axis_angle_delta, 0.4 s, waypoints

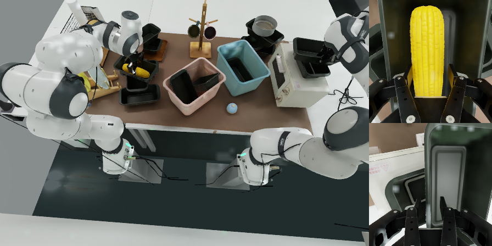R 428 -639 313, 27 -5 -96, 95 -15 28, 36. L 416 321 155, 3 17 -99, 94 -33 -3, 60. Camera -272 -10 951, 41 3 -91, 8 -100 1

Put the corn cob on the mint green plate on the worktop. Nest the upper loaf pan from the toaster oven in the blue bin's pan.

right position: -0.2 0.3 -0.6; rotation: 0.40 -0.66 0.64 0.8; gripper: 0.0
left position: 0.1 0.5 -0.5; rotation: -0.11 -0.91 0.40 1.7; gripper: 0.8
